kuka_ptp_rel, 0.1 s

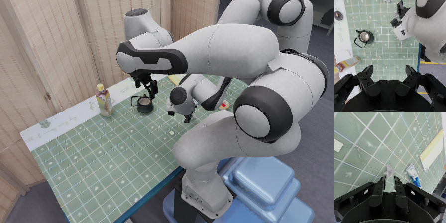R joints 27 14 29 -142 -42 125 8, 278 22 64, 21 -50 -84, 55 -65 53, 21. L joints 0 -41 0 -153 -1 113 46, 336 250 312, 3 -2 -100, -100 0 -3, 85. Camera -243 631 929, 52 -45 -73, -66 -75 0

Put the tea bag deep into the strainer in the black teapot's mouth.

R: PTP_REL {A1 0.02, A2 0.31, A3 -0.23, A4 0.01, A5 -0.36, A6 0.21, A7 0.22}
R: GRIP(20.4)
